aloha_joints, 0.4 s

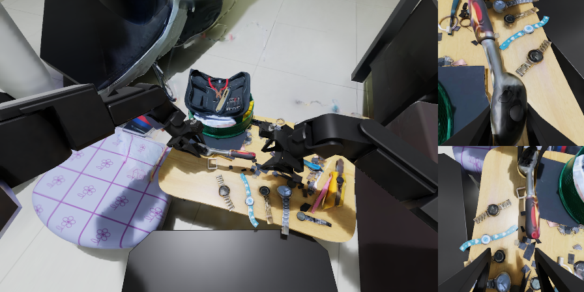R joints -23 37 43 -102 -46 39 60, 450 -95 166, 10 56 -82, 98 -18 0, 50. L joints 55 -23 -80 56 -7 -68 28, 519 86 88, -33 -62 -71, -88 47 0, 36. Torso joints 249. Base. Camera 218 27 626, 51 0 -86, -1 -100 0
[0.954, -0.409, -1.392, 0.981, -0.122, -1.184, 0.483, 0.36, -0.403, 0.641, 0.743, -1.772, -0.795, 0.681, 1.048, 0.50, 0.249, 0.000, 0.000, 0.000]

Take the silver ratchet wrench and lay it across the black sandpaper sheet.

[0.996, -0.350, -1.500, 0.798, -0.263, -1.106, 0.767, 0.00, -0.400, 0.647, 0.740, -1.773, -0.795, 0.683, 1.044, 0.50, 0.249, 0.000, 0.000, -0.001]
